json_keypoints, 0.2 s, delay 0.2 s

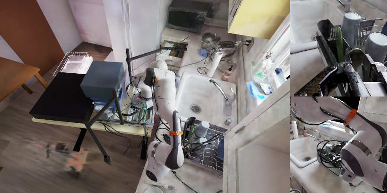R 304 -449 200, 58 71 -40, 79 -60 8, 28. Camera 93 -809 1097, -8 61 -79, 99 13 0
{"arm": {"points": [234.4, -534.1, 248.4, 285.1, -434.6, 198.5, 323.1, -463.6, 202.3]}}

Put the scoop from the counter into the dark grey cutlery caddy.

{"arm": {"points": [239.0, -545.0, 237.2, 303.8, -455.8, 188.7, 319.4, -468.1, 191.1]}}
